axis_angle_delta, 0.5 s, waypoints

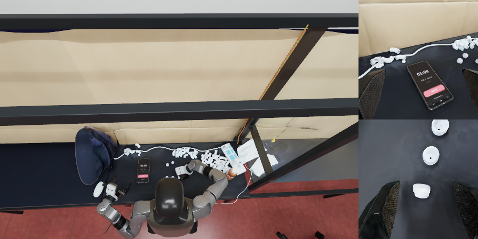R 222 -44 26, -19 58 -79, 95 31 -1, 54. L 168 273 184, 89 -38 -23, -39 -92 4, 82. Camera -81 -13 1233, 53 -3 -85, -1 -100 2

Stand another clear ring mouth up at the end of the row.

right position: -0.1 -0.4 0.3; rotation: -0.95 -0.30 0.02 33.9; gripper: 5.4
left position: 0.0 0.0 0.0
